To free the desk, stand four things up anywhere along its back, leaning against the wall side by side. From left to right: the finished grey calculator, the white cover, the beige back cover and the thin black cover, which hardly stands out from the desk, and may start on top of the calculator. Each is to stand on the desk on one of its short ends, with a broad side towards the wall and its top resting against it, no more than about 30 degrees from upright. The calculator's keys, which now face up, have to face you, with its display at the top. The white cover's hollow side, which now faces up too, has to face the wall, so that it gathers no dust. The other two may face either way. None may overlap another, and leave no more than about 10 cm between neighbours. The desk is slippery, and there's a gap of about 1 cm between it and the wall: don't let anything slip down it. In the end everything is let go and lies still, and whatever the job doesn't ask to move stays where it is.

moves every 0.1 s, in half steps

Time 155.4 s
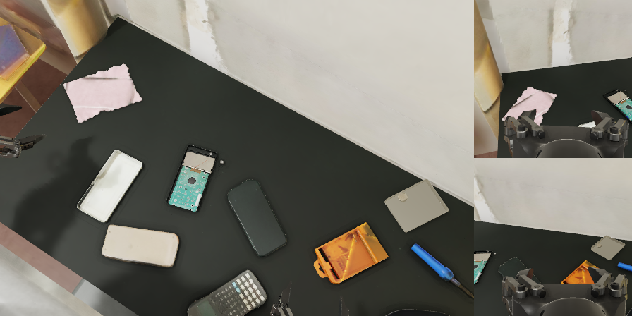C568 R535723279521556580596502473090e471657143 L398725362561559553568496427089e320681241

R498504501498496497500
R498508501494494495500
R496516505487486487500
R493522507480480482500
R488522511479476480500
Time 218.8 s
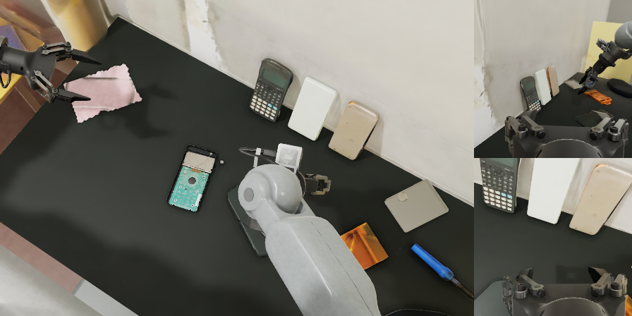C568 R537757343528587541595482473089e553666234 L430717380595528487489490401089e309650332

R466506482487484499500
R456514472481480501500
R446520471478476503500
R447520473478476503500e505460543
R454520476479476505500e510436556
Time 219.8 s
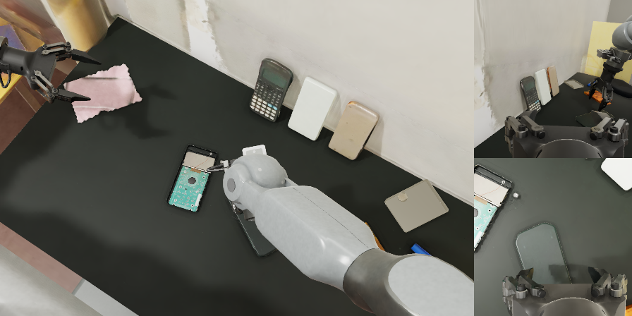C568 R516767329508598515597489519089e554640258 L430717380595528487489490401089e309650332

R495504496490484500500
R494506495490486500500e480456548
R487510492488484503500e474452554
R494506495489484502500
R500502500494490499500
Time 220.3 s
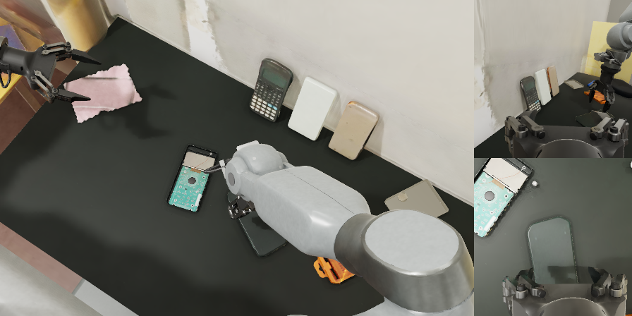C568 R513769327504600507594494532089e549630268 L430717380595528487489490401089e309650332

R498506497494490502500e477468537
R493508493492488503500e470460545
R501504497493486500500
R497504499494488502500
R501504497494492502500e472472536
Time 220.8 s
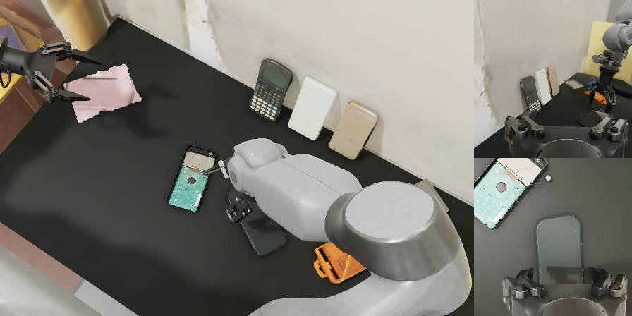C568 R511771325500600502591500541089e545625275 L430717380595528487489490401089e309650332

R501504497496494501500e466464543
R506500501498496497500
R504498502
hold
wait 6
R500506500
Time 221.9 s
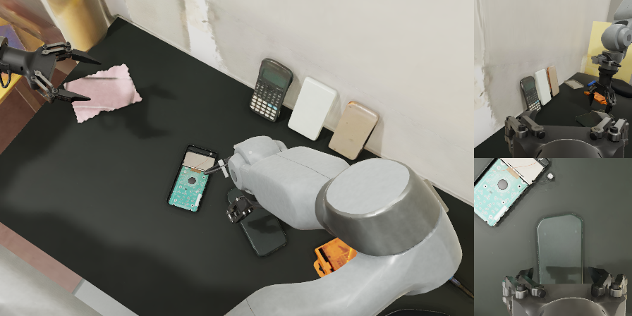C568 R511771325500600501590500543089e541621280 L430717380595528487489490401089e309650332

R500510500
R499510498e473484531
R500512500500498500500e464476539
R506510501
R502512503
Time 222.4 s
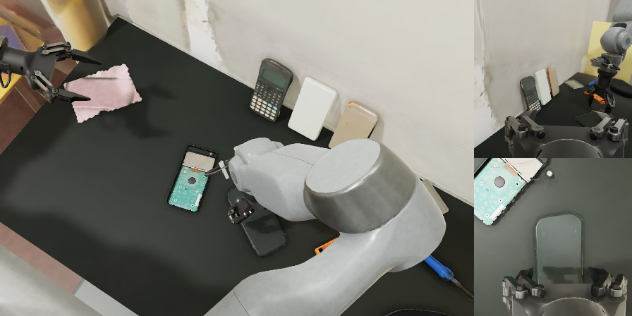C568 R512773325501600500590499543089e536619285 L430717380595528487489490401089e309650332

R498514501e477498523
R497516499e475496527
R500514500497496499500
R498508501
R500510500
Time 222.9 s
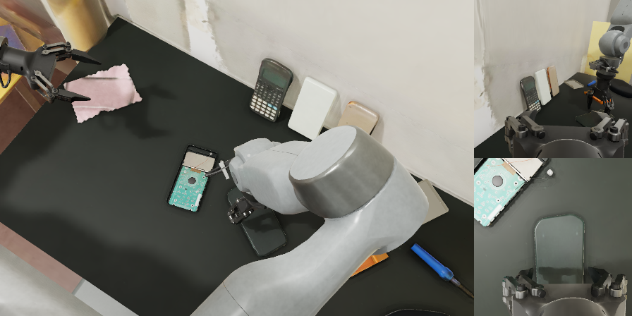C568 R512776326500600500590500544089e533619289 L430717380595528487489490401089e309650332

R499512498
R499516498
R497516499
R497512499e491504511
R497512499e491504511
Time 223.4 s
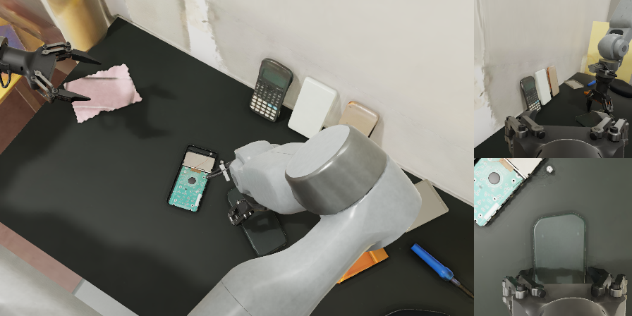C568 R512779326500600500590500544089e532621290 L430717380595528487489490401089e309650332

R499514498
R497514499
R496512498
R497512499
R500500500
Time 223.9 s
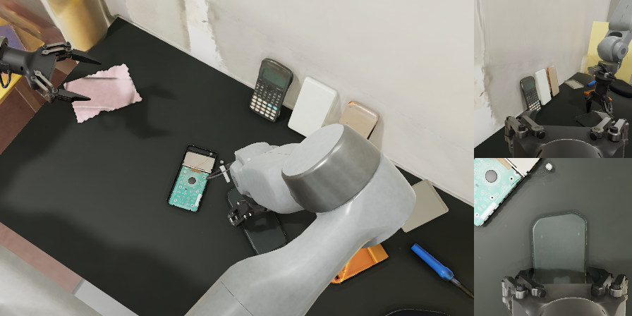C568 R512781326500600499590500544090e531623291 L430717380595528487489490401089e309650332

hold
hold
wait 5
R500500500500500500473
R500500500500500500473
R504502502501502497480
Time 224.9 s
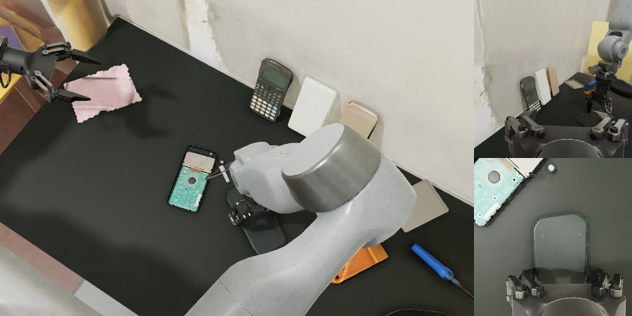C568 R511781326500600499590501544082e531622291 L430717380595528487489490401089e309650332

R504502499499502498482
R503502501500500500482
R504502502500500500482
R503502501
R504502499
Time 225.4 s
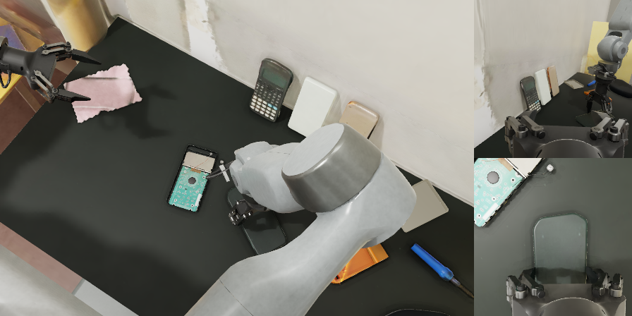C568 R511781326500600499590501544082e531622291 L430717380595528487489490401089e309650332

R504502499
R503502501
R503502501
R504502499
R504502499
R503502501
R503494501
R504486499
R508466502503502498490
R511450502505504497490
R531440510512512492490
R550436517518518490490
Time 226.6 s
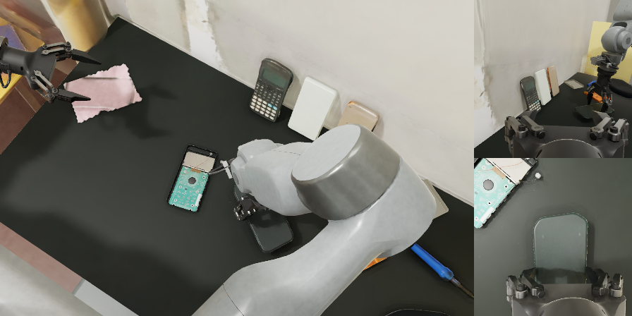C568 R516771327504600505592494539082e534614286 L430717380595528487489490401089e309650332

R558438518524522489490
R567442517528524488490
R566448515528524491490
R570452513528526491490
R566460515528524491490
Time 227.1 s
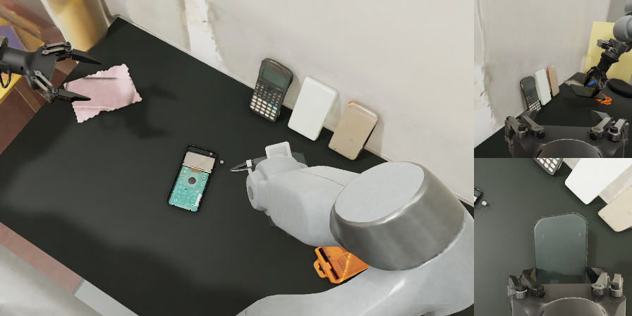C568 R533758333518594528596477515082e541607272 L430717380595528487489490401089e309650332

R564466512527524494490
R541480506518516498490
R543482507518514498490
R555476516525518495490
R542486505517514496490
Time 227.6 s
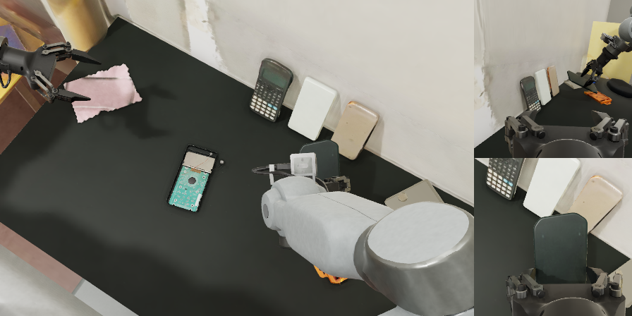C568 R546751337528586543596471495082e547608263 L430717380595528487489490401089e309650332

R539492504519514499490
R556486515528518498490
R572492509530520498490
R571496512532520497490e530550452
R572502509532520497490e528558456
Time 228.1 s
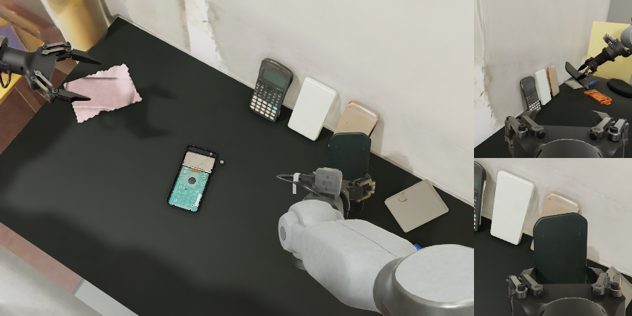C568 R561748342538571560593473474082e552616254 L430717380595528487489490401089e309650332

R568506511534520501490
R567512510533518502490
R563514507533516502490
R558516506534514503490
R553520507534514503490e512586465
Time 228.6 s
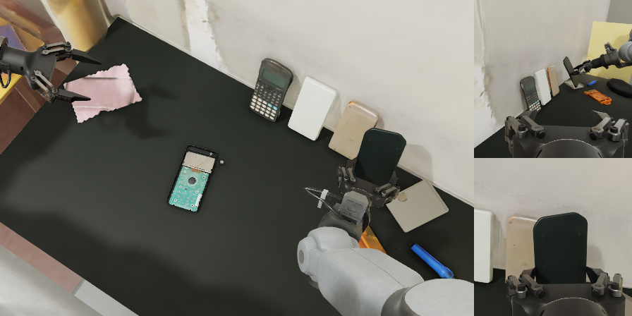C568 R575748346545551573588485456082e556629249 L430717380595528487489490401089e309650332

R549522505536514502490e508596463
R549524500537514504490
R542530501529510504490
R536528507524508503490e493602447
R530526516516506501490
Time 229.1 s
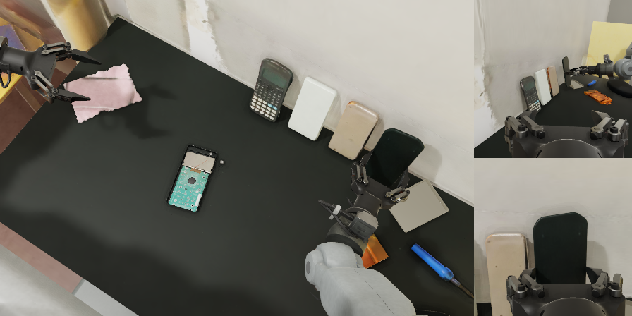C568 R586752351551528582584503447082e556653241 L430717380595528487489490401089e309650332

R533530509507506503490
R516518513e492536488
R506510520e493534486
R512512511
R514512510
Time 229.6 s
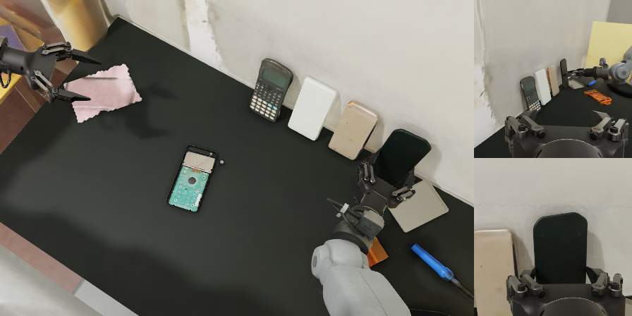C568 R590756354552527581584504445082e554662238 L430717380595528487489490401089e309650332

R506508515
R503506515e493528486
R503506515e491532480
R511508505
R511510505
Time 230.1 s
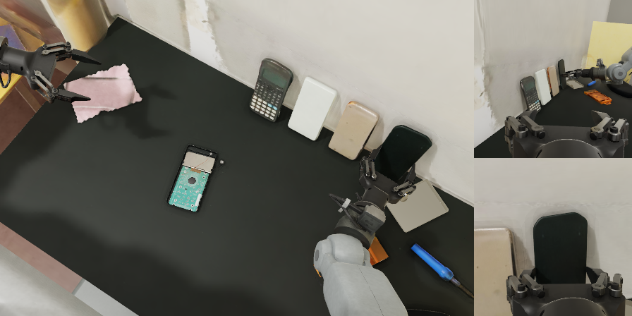C568 R592758356552527581584504445082e553666237 L430717380595528487489490401089e309650332

R503506505
R497502507e495510493
R498500504e497510492
hold
R503502498
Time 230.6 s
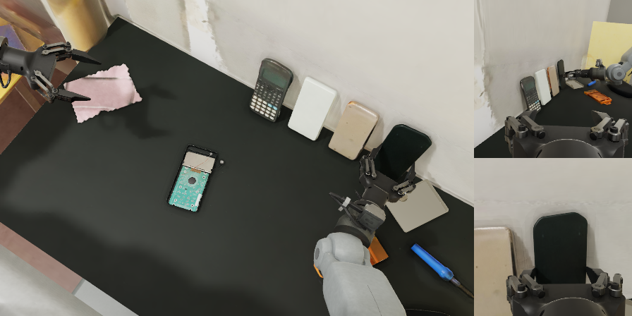C568 R592758357552527581584505445082e552668236 L430717380595528487489490401089e309650332

hold
hold
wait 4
R500500500500500500514
R500500500500500500509
R500500500500500500507
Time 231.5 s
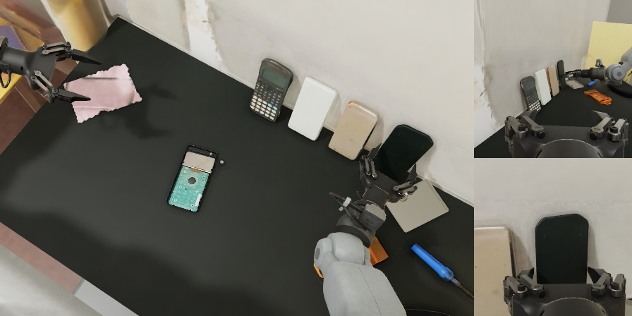C568 R592758357552527581584505445088e552668236 L430717380595528487489490401089e309650332

hold
hold
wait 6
R495498493
R490496485
R481488465
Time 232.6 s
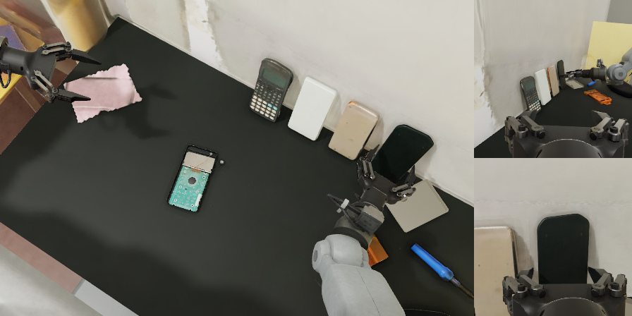C568 R591758356552527581584504445089e553668235 L430717380595528487489490401089e309650332

R475482449e505494441
R482466435e508482419
R495454421
R509434414
R518418413
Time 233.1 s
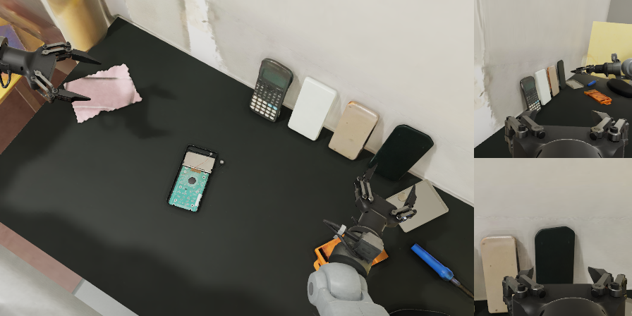C568 R586748342551527582584505446089e555661218 L430717380595528487489490401089e309650332

R524410411
R524410411
R518426424
R517438437
R511464466
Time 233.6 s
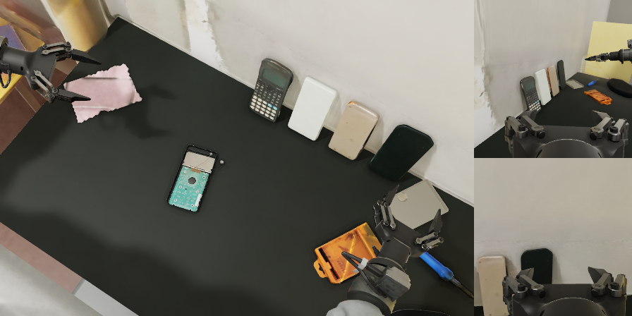C568 R590729322551527581584505446089e552645196 L430717380595528487489490401089e309650332

R508484487
R500496500
hold
hold
hold
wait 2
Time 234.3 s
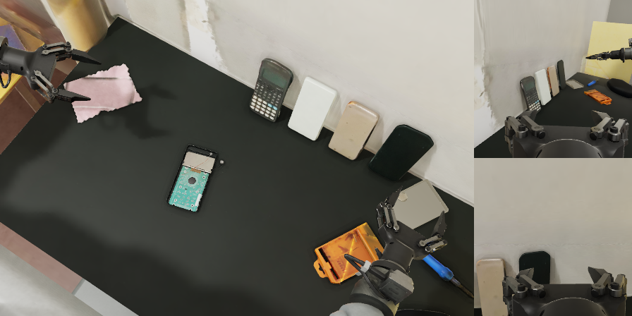C568 R590728322552527581584505445089e552644194 L430717380595528487489490401089e309650332

hold
hold
hold
hold
hold
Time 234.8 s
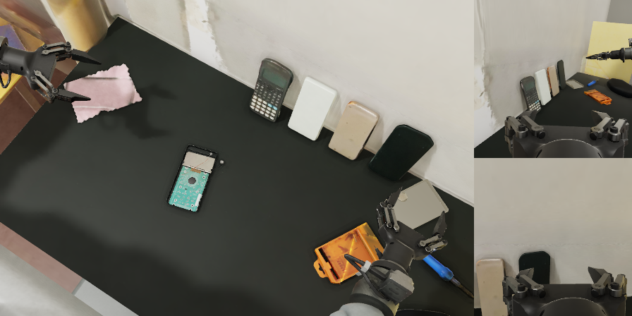C568 R590728322552527581584505445089e552644194 L430717380595528487489490401089e309650332

hold
hold
hold
hold
hold
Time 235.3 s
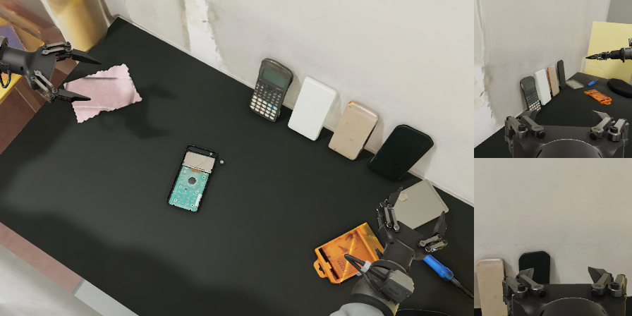C568 R590728322552527581584505445089e552644194 L430717380595528487489490401089e309650332

done
